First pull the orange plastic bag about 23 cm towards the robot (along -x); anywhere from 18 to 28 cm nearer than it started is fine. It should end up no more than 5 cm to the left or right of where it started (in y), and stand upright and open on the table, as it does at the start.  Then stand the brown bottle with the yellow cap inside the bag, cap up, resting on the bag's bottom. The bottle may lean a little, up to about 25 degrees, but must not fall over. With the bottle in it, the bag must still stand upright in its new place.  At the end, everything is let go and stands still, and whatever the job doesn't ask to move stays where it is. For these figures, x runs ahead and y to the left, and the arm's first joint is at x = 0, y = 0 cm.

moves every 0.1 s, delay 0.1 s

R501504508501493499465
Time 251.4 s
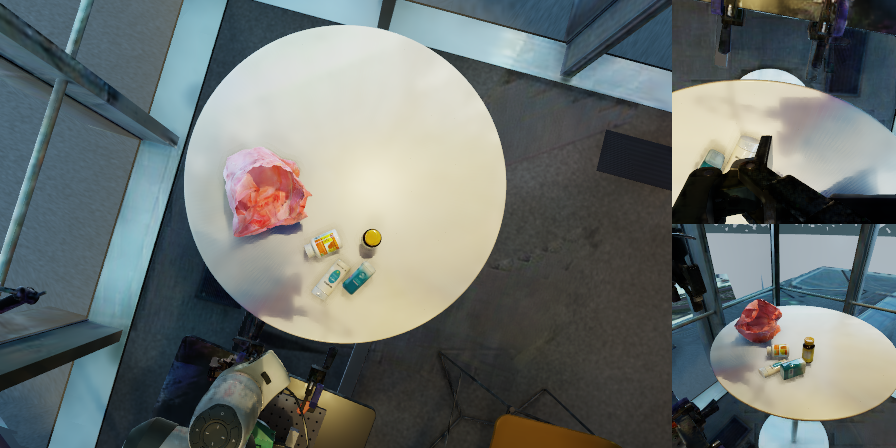C585 R458743197496600506402495520088e427676078

R501508517502486498465
R502514529503477497468
R504519538503470495478
R506522543502466495487
R506523546502464495500
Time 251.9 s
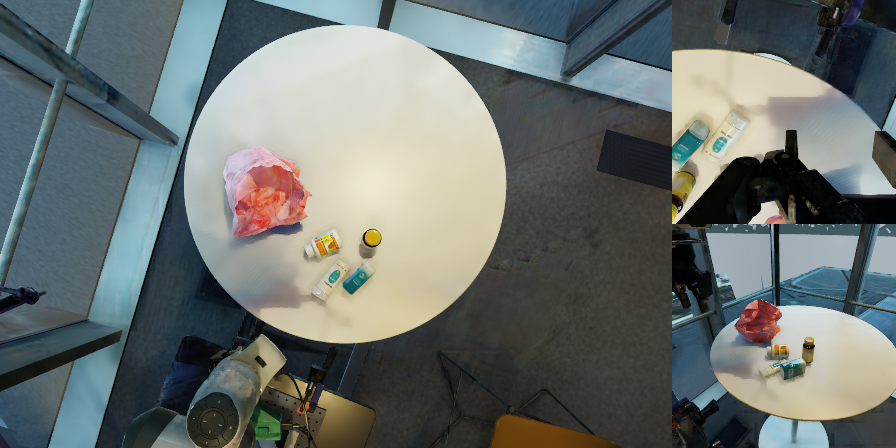C585 R458745203498600509400498503056e430674081

R507522547502464495500
R507520548503464495500
R507518549503463494500
R507518549503463494500
R507518549503463494500
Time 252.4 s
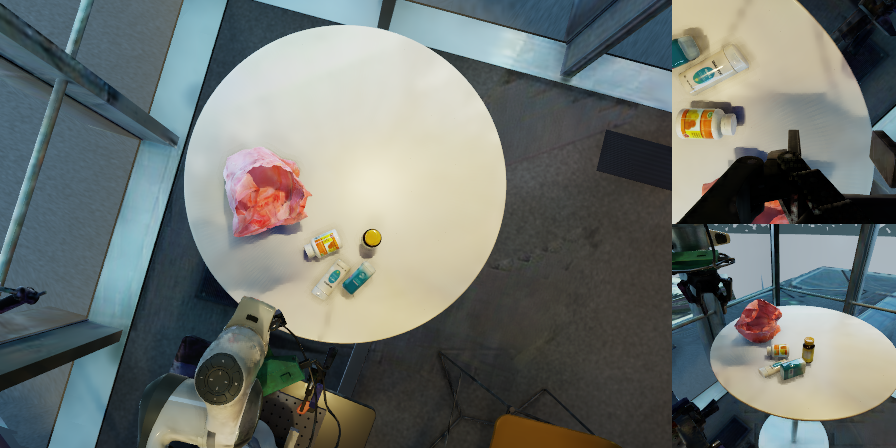C585 R459755220500599513411506456053e439666095

R507518550503463494500
R507519550503463494500
R507520551503463494500
R507520551503464494500
R508521551503464494500
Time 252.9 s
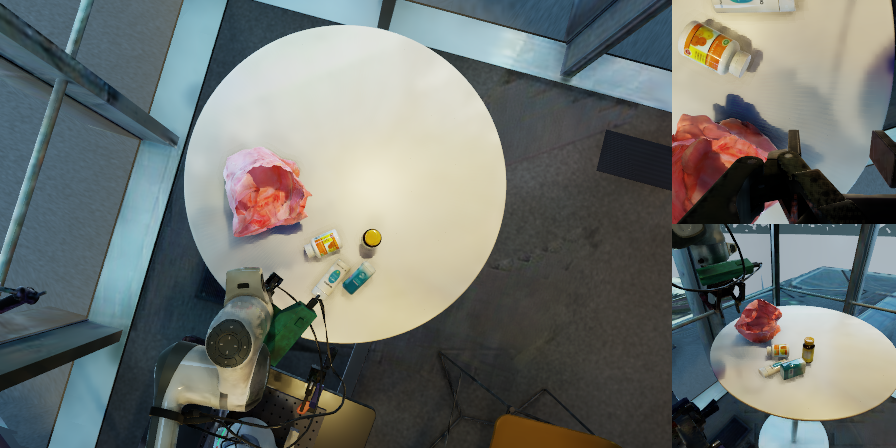C585 R460762235499598518440514421053e444662111

R507521551504464494500
R505522551504464494500
R504523551504464495500
R503523551504464495500
R503524551504464495500
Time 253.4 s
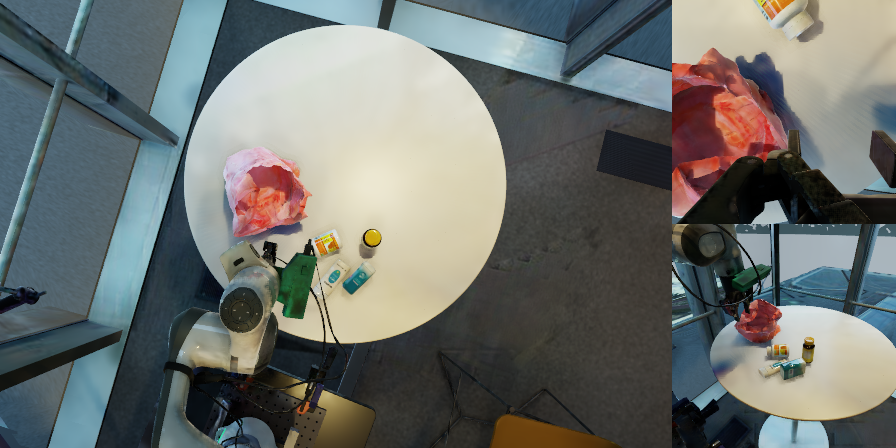C585 R461771250498598521482521404053e446661129

R504525551504464495500
R503525549504470496500
R503525547503477496500
R503520539502486497500
R502516533502492498500
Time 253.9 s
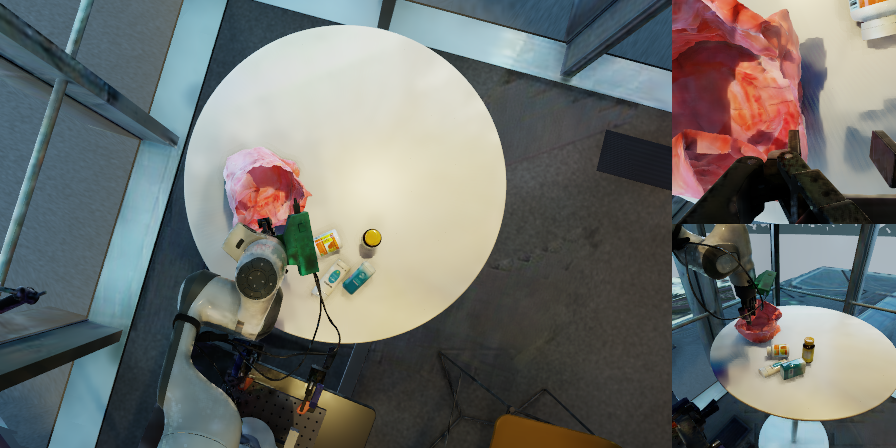C585 R462780264494597523520524405053e444663146

R501508524502496499500
R501502517
R500498511
R499496509
R499496507
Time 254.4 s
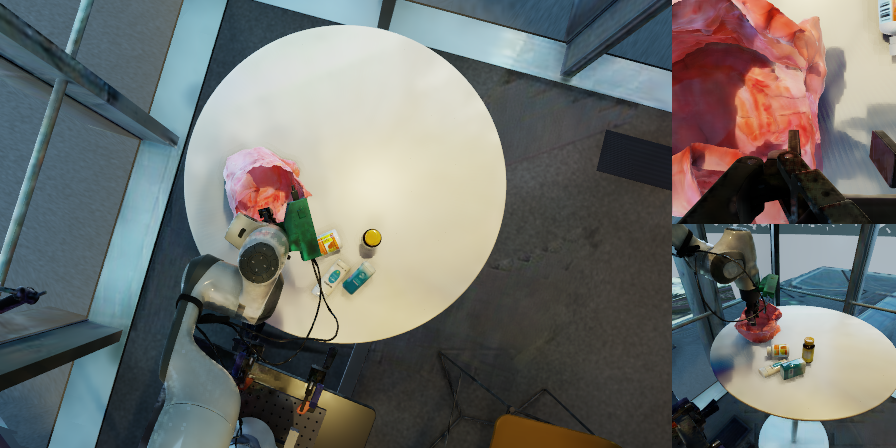C585 R462784269495597523524523406053e443665154

R499496507
R499497506
R499499504
R500500502
R500501501
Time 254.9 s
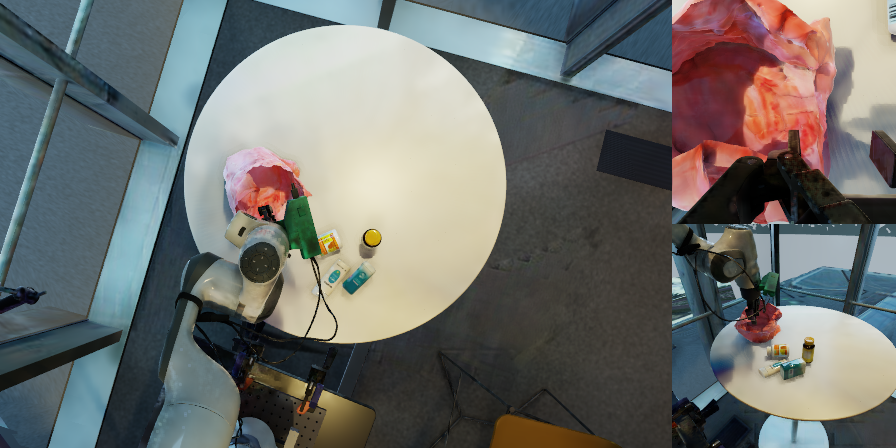C585 R462783271494597524525525406053e443665154

hold
hold
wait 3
R499509501
R498517503
R497533506
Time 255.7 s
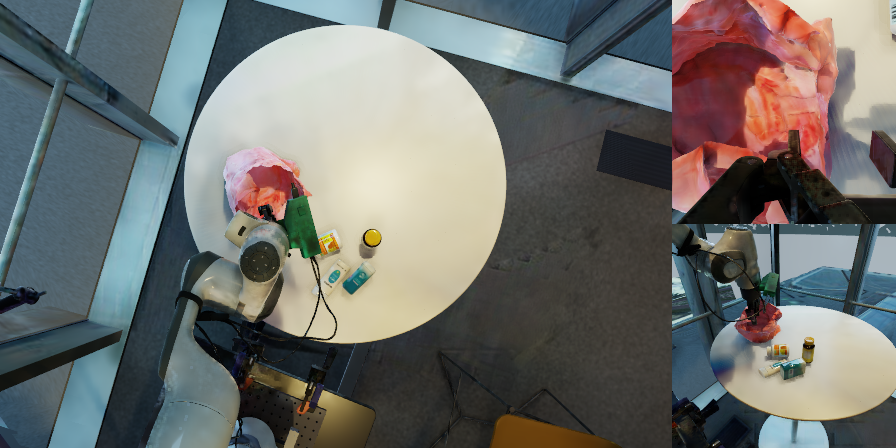C585 R462784272494597525525525406053e442666155

R496546508499499500500
R497551509
R498551510
R501543511
R501535511
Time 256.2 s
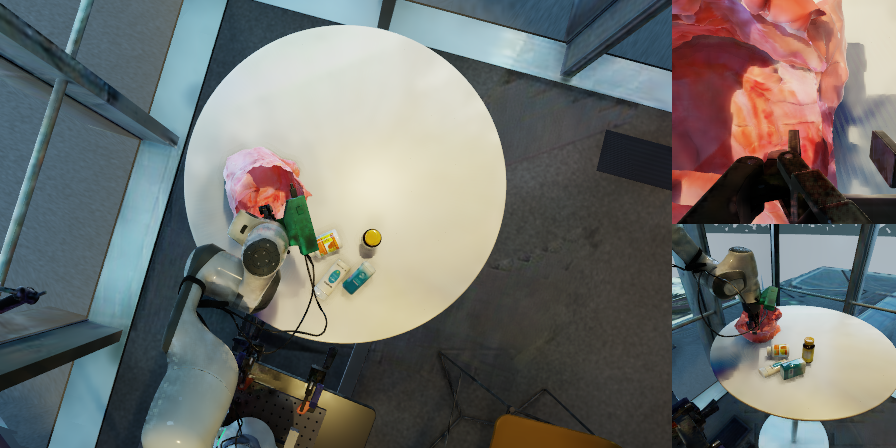C585 R460799274494597524525525406053e441670165

R501525510
R501517509
R501509506
R501503504
R501500503
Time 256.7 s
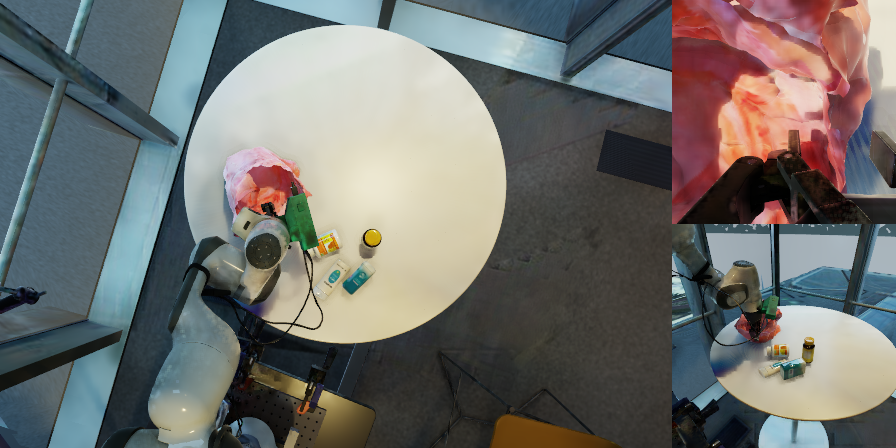C585 R460808276494597523525524406053e440675172

R501498502
hold
hold
hold
hold
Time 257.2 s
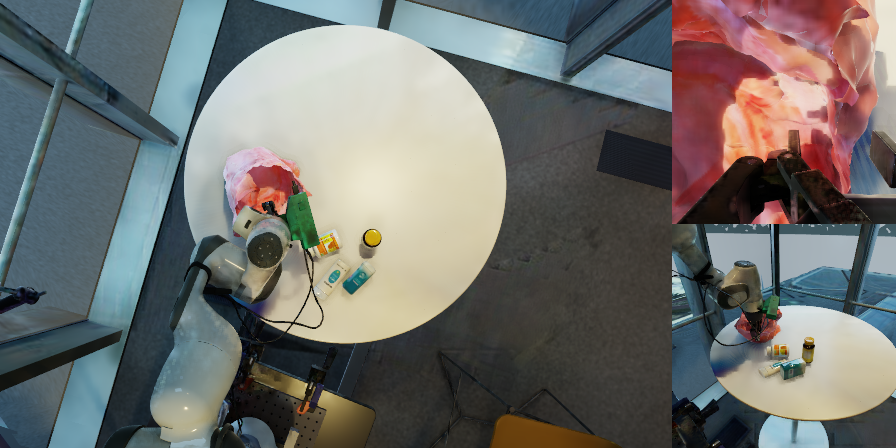C585 R460808277494597524525525406053e441675173

hold
hold
hold
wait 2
R500500499500500500460
R500500499500500500460
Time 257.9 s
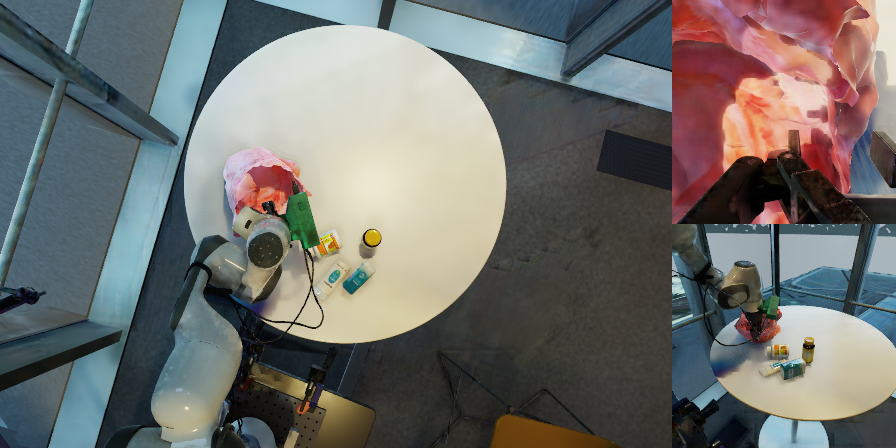C585 R460808277493597524525525407051e441675173

R500500499500500500460
R500500499500500500460
R500500499500500500470
R500500499500500500479
R500500499500500500489
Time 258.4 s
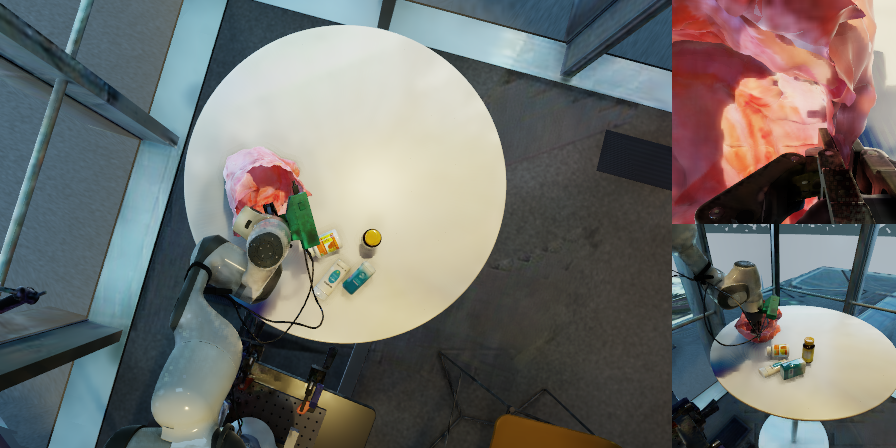C585 R460808277493597524525525407009e441675173

R500500499500500500494
R500500499500500500494
R500500499500500500494
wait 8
R498497495
R496495490
R493492482
R490489475
R485490467
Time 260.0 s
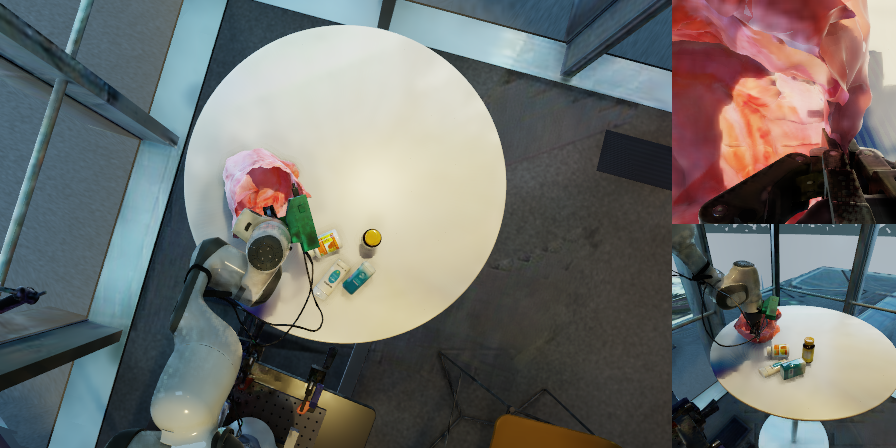C585 R460808275493597524525525406006e441674171

R482490460
R480492453
R478493448
R478494445
R478493445
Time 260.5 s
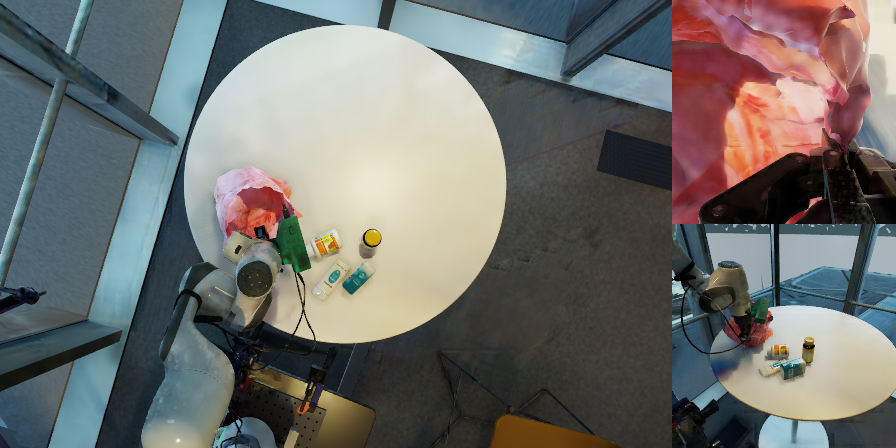C585 R454807261493597523526524407006e440669162

R478493445
R478492445
R478492447
R479492449
R481493455
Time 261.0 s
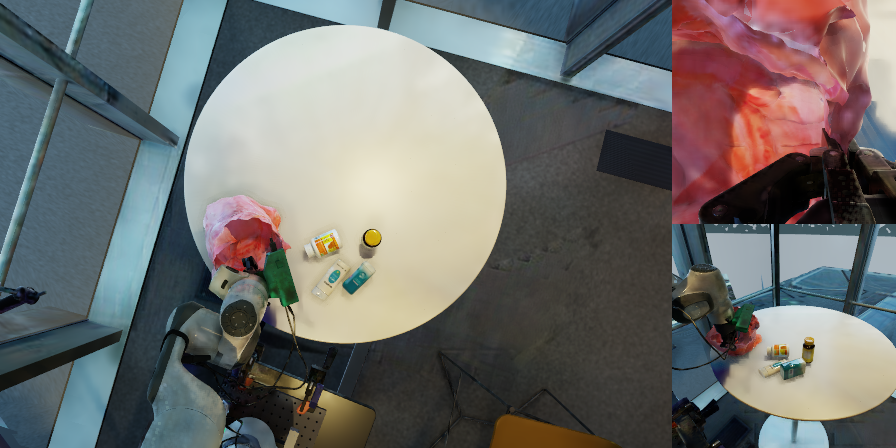C585 R447807241493597523526524407006e440664149

R482495460
R485497467
R486500473
R489501481
R490501486
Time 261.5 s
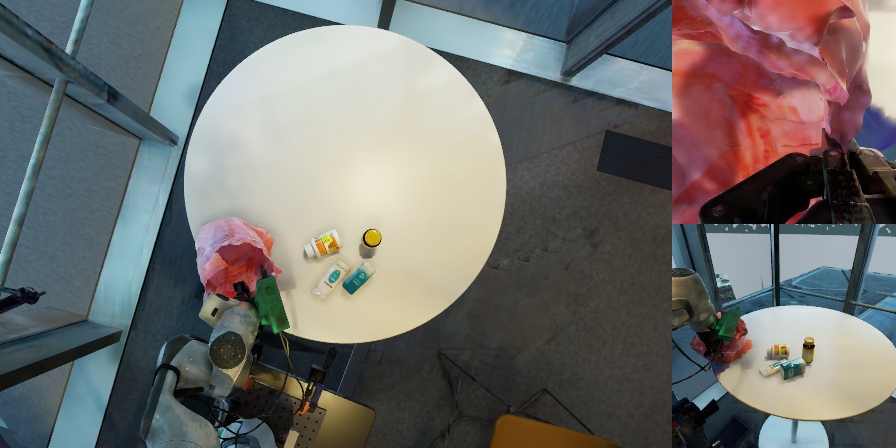C585 R443808227494597523527524407006e441661139

R492500492
R493499496
R494499498
R495499500
R495499500
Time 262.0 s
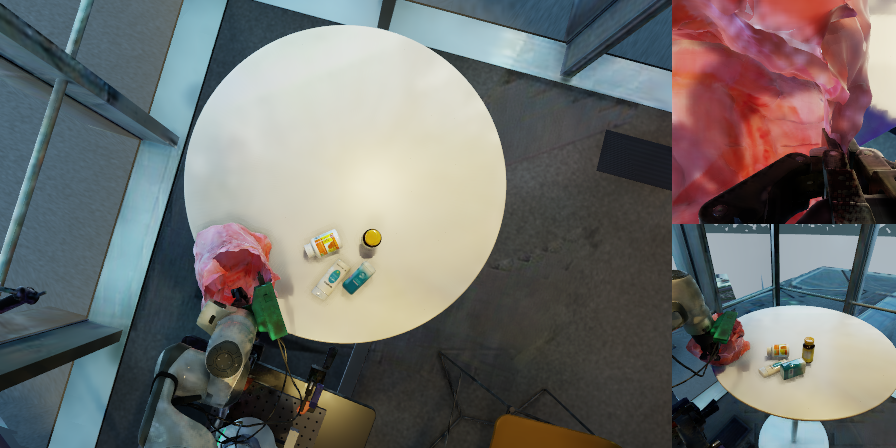C585 R442808225494597524527525407006e441661137

R495499500
R495499501
R497499501
hold
hold
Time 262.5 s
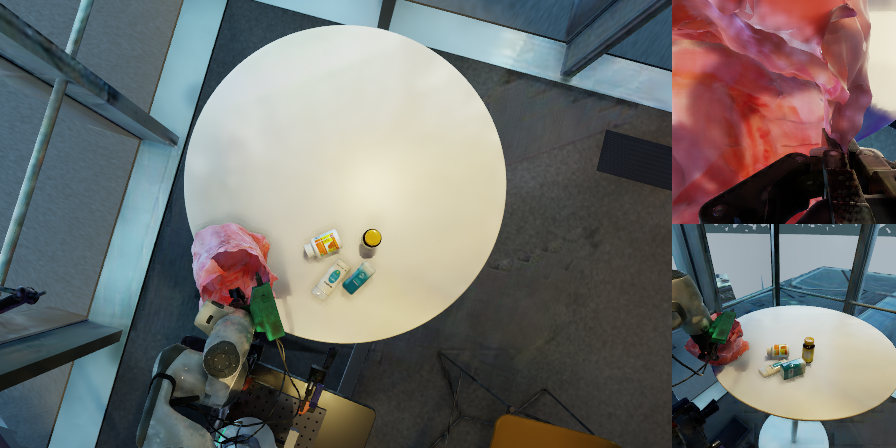C585 R440808224494597524526525407006e441661137

R502499501
R502499501
hold
hold
hold
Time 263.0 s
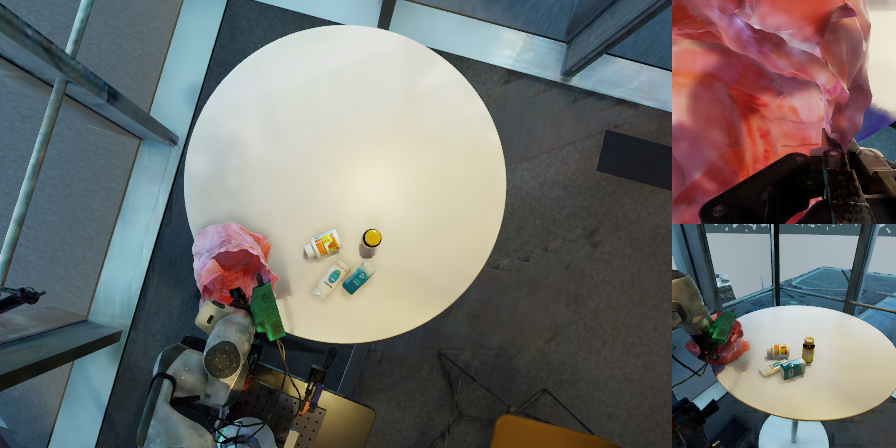C585 R441808224494597524525525406006e441661137

hold
R500499500500499500540
R500498500500499500540
R500498500500499500540
R500498500500499500540
R501487498500499500540
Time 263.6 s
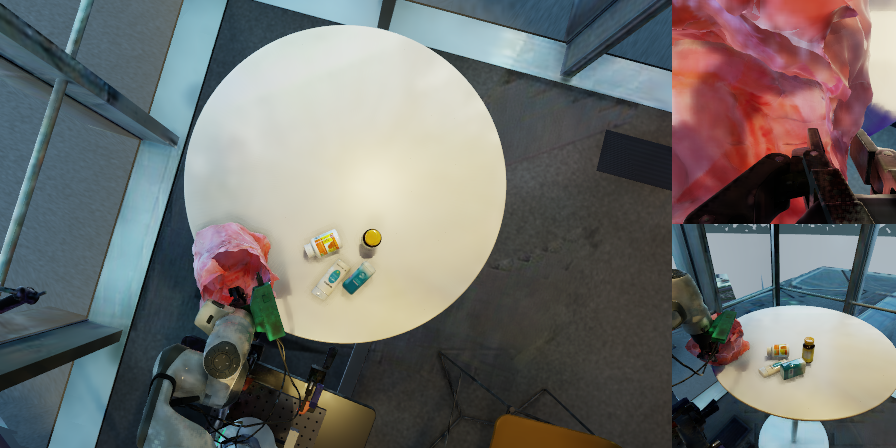C585 R440807225493597525525525407031e441661136

R501475496499499500539
R502454493499500500530
R503435489499500500521
R509420489498504500512
R514411490497507499500
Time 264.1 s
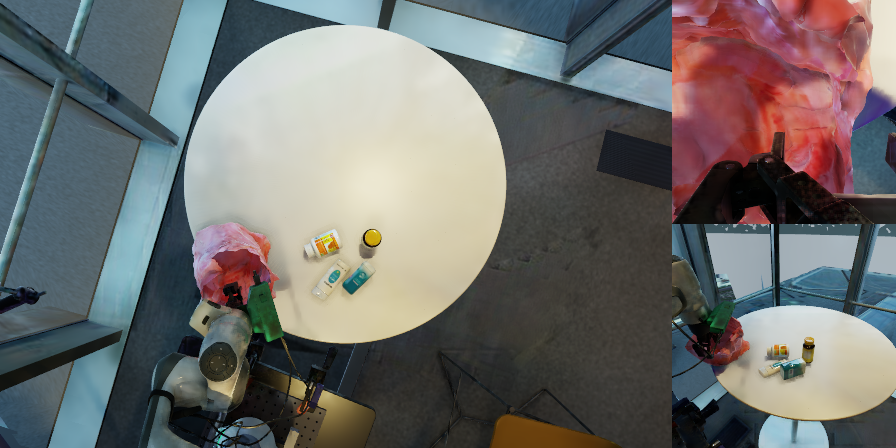C585 R440797225492597524526525407073e442660123

R530415499496510499500
R543423508495512498500
R559446520493513497500
R570466530491513498500
R577487538489513498500
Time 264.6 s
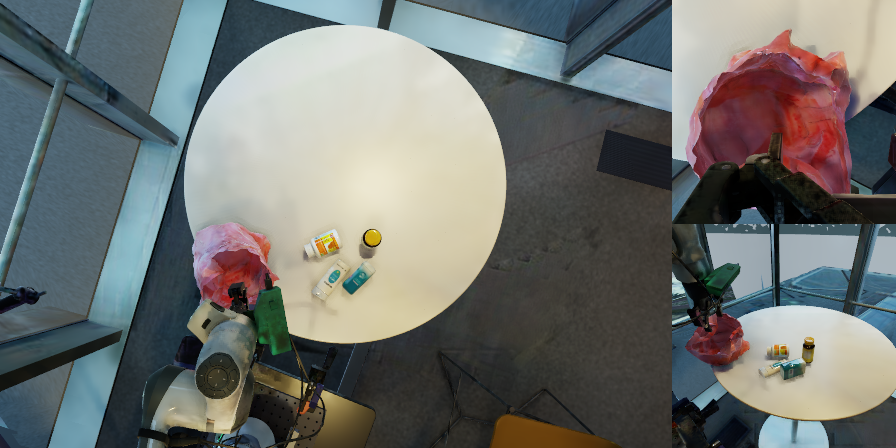C585 R451767226494597523514524404075e440664101

R580501544488513499500
R581510549487513499500
R581513551487512499500
R582513552487512499500
R582512552487512498500
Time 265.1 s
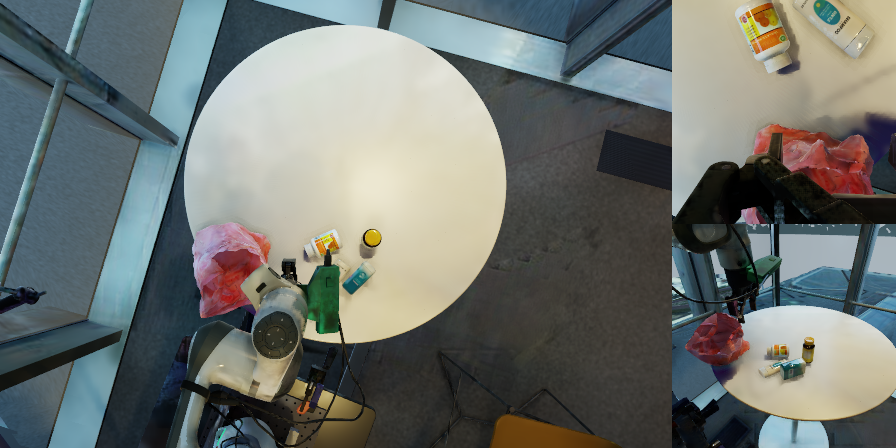C585 R478763239497599517497517401075e443661120

R583511552488512499500
R582511552488512499500
R580516551489512499500
R576521551489512500500
R564533545491510501500
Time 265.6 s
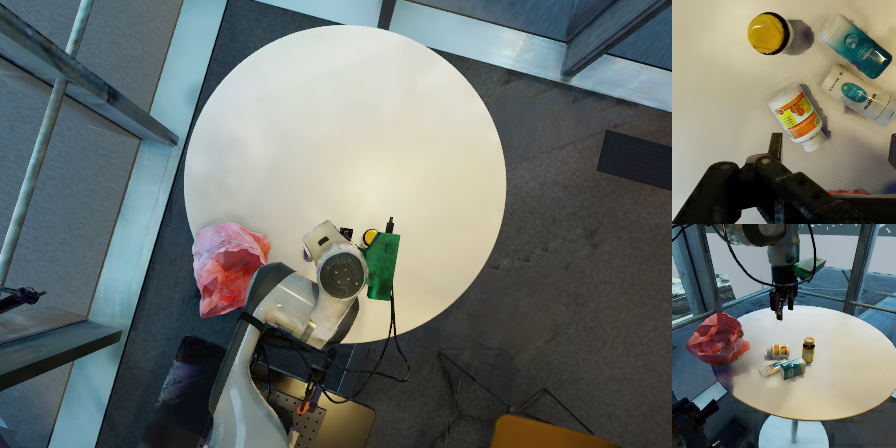C585 R503764252500600509484509402075e451663144

R553542540492508501500
R536548531494505502500
R524549523495503502500
R513542516497501502500
R508534512
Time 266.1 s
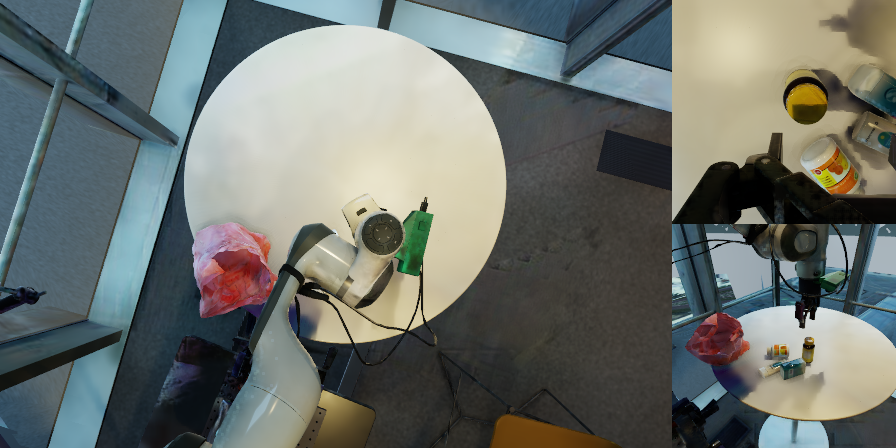C585 R521774263502600502475502403075e459672164

R505523510
R504515508
R503511507
R503509507
R503509506
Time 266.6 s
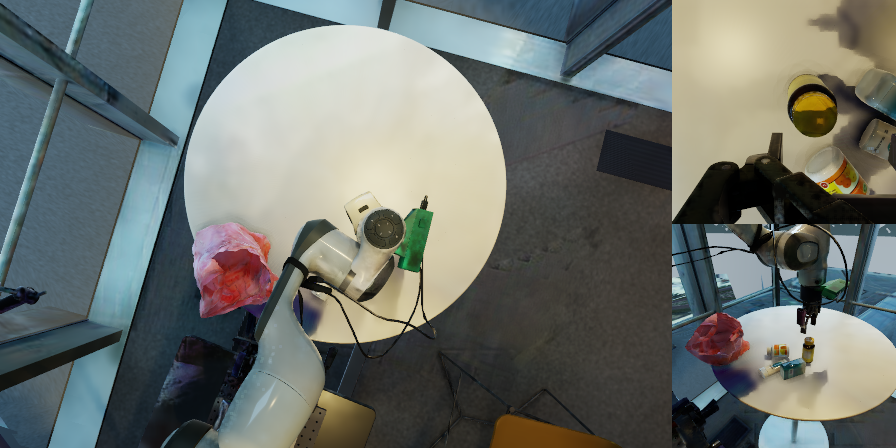C585 R522781264501600500474501403075e460675168

R502509505
R502506504
R500503502
hold
R499497500
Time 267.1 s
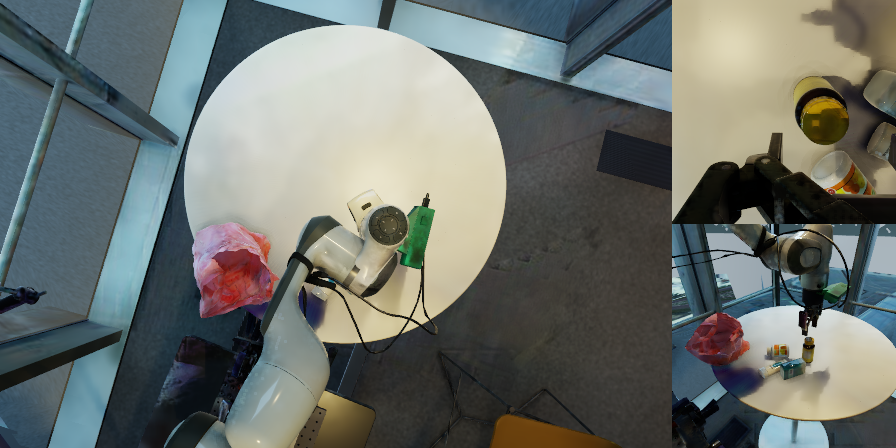C585 R523784266500600500475500403075e462677170

R499497499
R499498498
R499498497
R499499497
R499499497
R499499497
R499499497
R498499497
R498499497
R498499497
R498499497
R498499497
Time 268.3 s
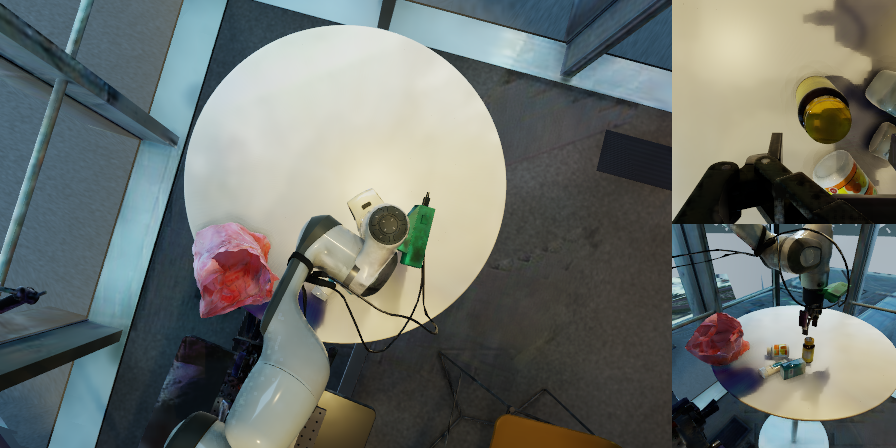C585 R523783266500600501475501403075e462677170

R499500498
hold
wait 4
R501510502
R503520503
R503530504
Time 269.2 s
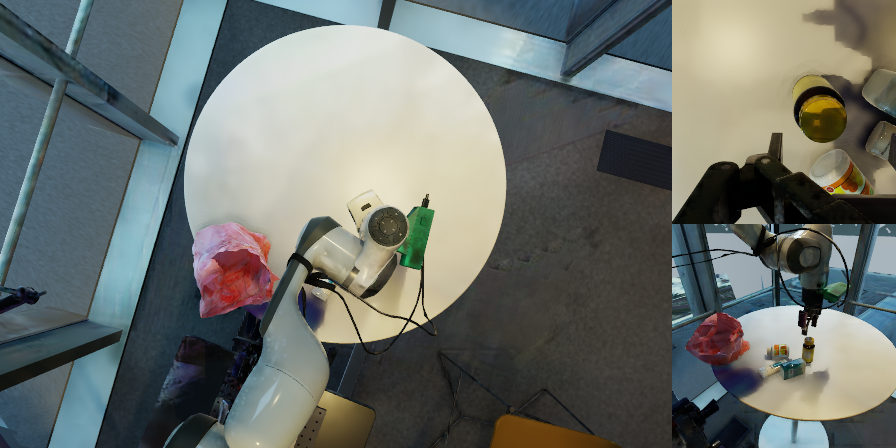C585 R523783265500600500475500403075e462677170

R505537507
R505536508
R505532509
R505522508
R505513508
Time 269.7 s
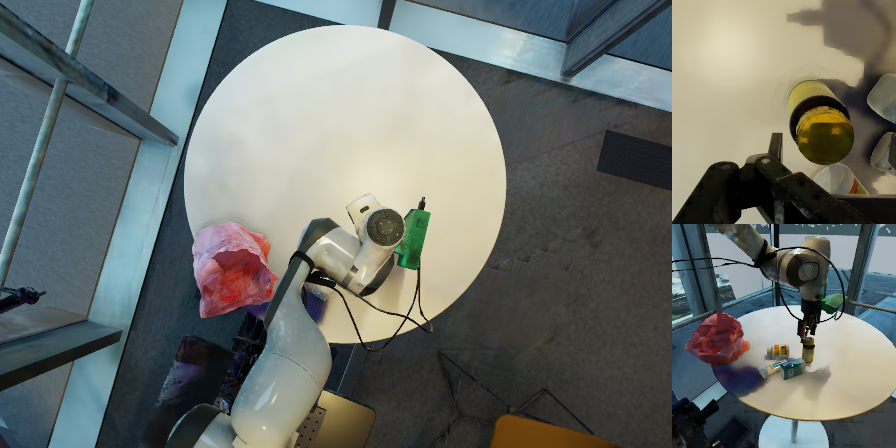C585 R523793264500600499475499403075e462679173

R504507508
R504504508
R504504508
R504504508
R503504507
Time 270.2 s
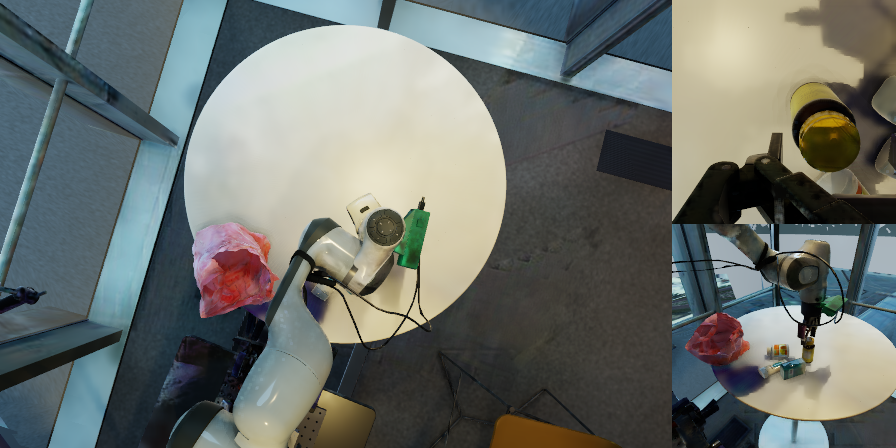C585 R523795265500600499475499403075e463680174

R503504505
R502503504
R502502503
R502500503
R501499502
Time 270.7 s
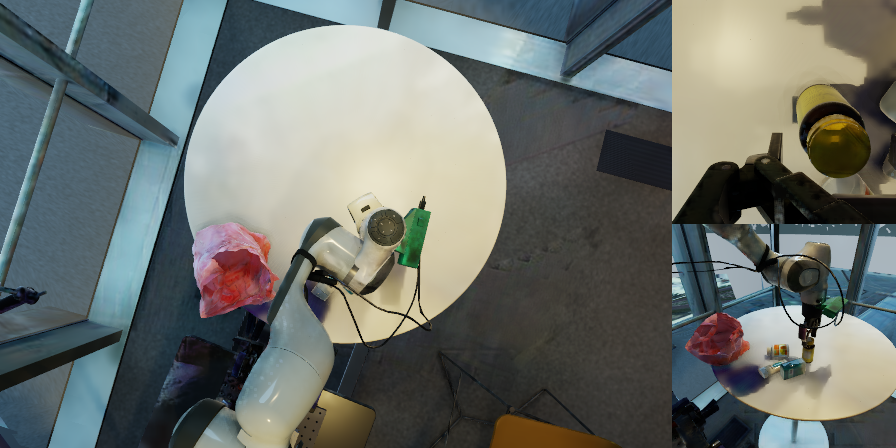C585 R524796266500600500475500403075e464681174

hold
hold
hold
R499500498
R499500498
R499500498
R499500498
R499500498
R499500498
R499500498
R499500498
R499500498
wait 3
R500500499500500500460
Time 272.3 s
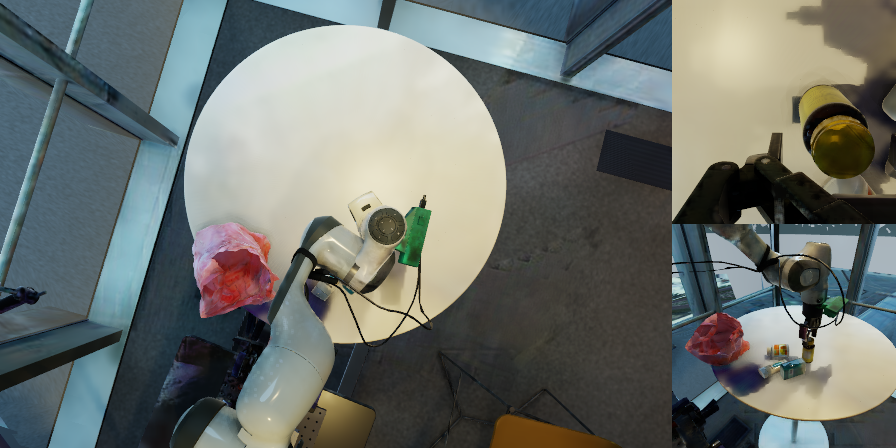C585 R524796267500600500475500403075e464681175

R500500499500500500460
R500500499500500500460
R500499500500500500460
R499499500500500500460
R499499500500500500460
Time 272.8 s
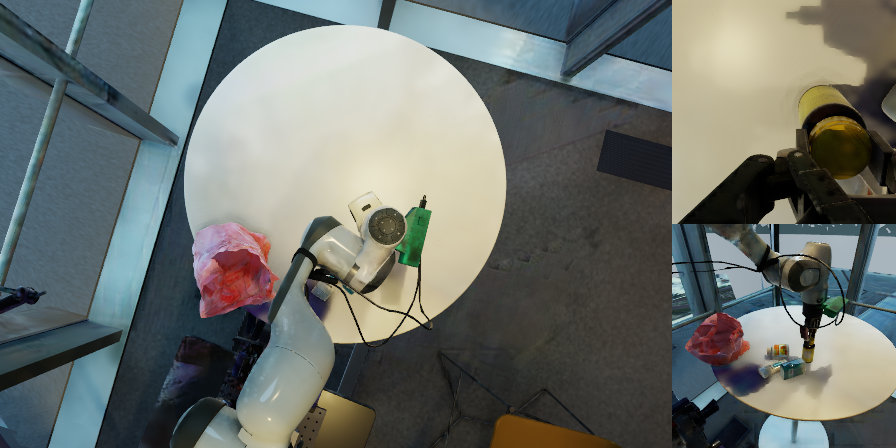C585 R524796267500600500475500403041e464681175

R499500500500500500462
R499500500500500500462
R499500500500500500462
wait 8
R499489499
R498479499
R497455499
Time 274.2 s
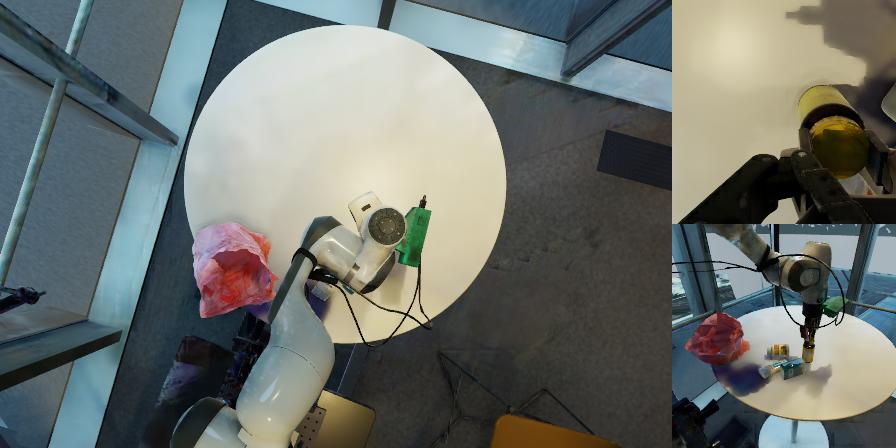C585 R524796267500600500475500403039e464681175

R497433499
R494414498
R493403496
R483404491
R474408487499502497490
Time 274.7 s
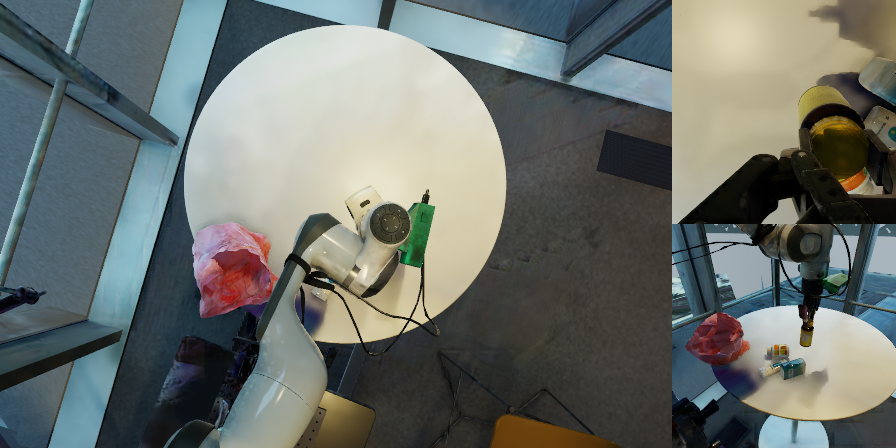C585 R520772266498600501476500403039e460674167

R458423481498502497490
R446435477498502497490
R434454473499502497490
R427469468499502497490
R422484463499503497490
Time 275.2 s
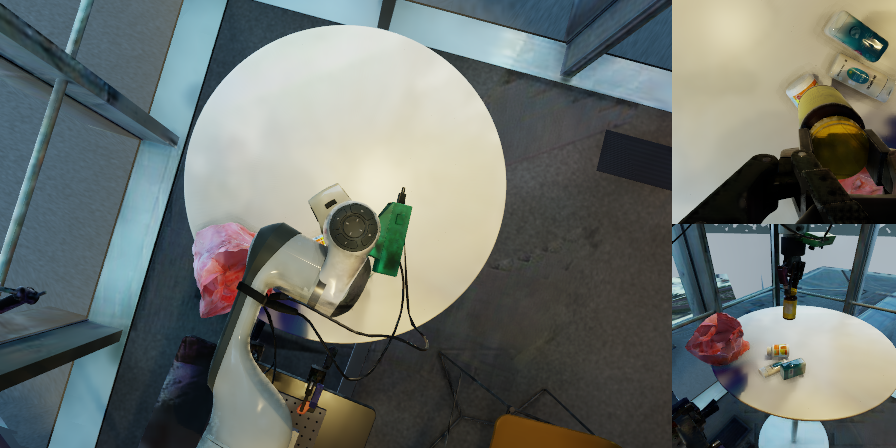C585 R501746262497600501477500403039e452666152

R421493460499503497490
R421499458500503496490
R422500459501503496490
R424500461502503496490
R426500464503503496490
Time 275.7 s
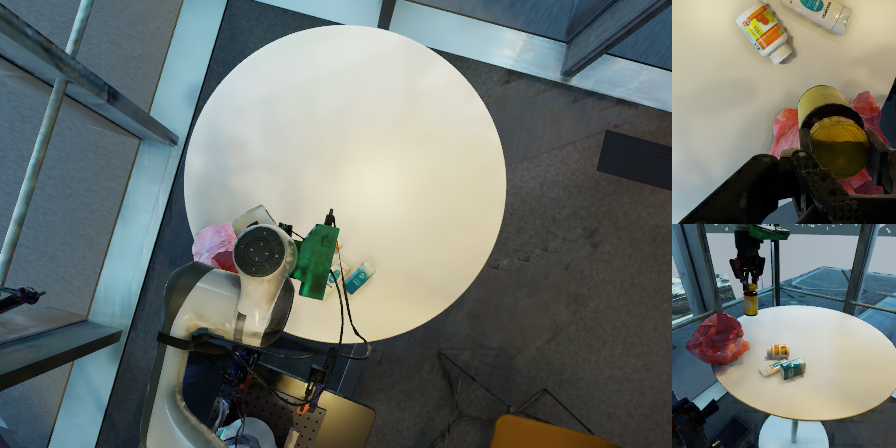C585 R468743250496600497477497403039e444661135

R434502469503503496490
R440504474504503496490
R456513482504503497490
R469521488504503498490
R485523495504503499490
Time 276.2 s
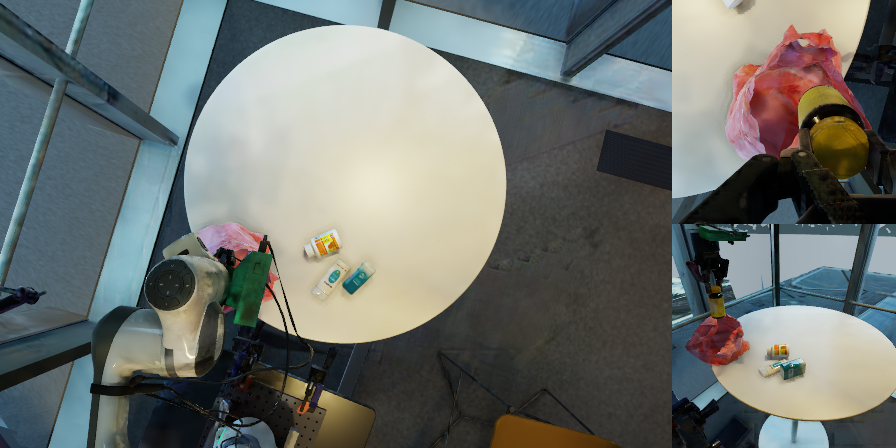C585 R442746238500600497478497403039e439660122

R496522500504503500490
R501513504504503500490
R502505506504503500490
R502499507504503500490
R502496508504503500490
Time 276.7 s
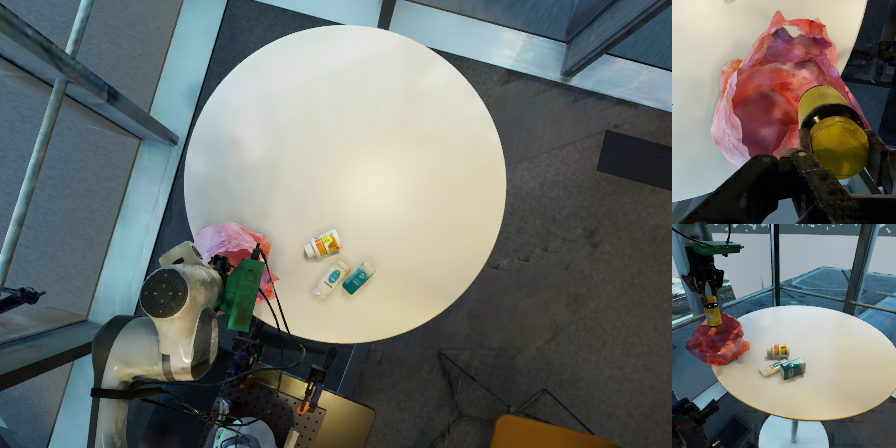C585 R439753236500600497478497403039e439660120

R502496508503503500490
R502496507503503500490
R502496506503503500490
R502497504
R502498502
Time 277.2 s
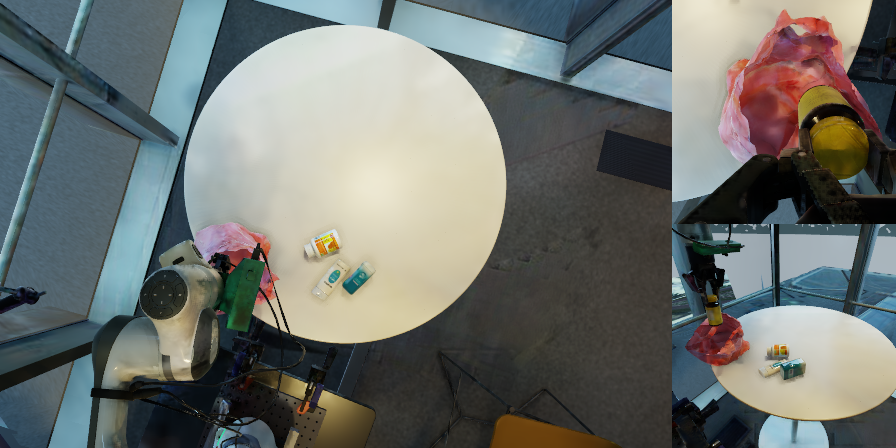C585 R439753237500600499476499403039e439660120

hold
hold
hold
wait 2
R499507501
R499514503
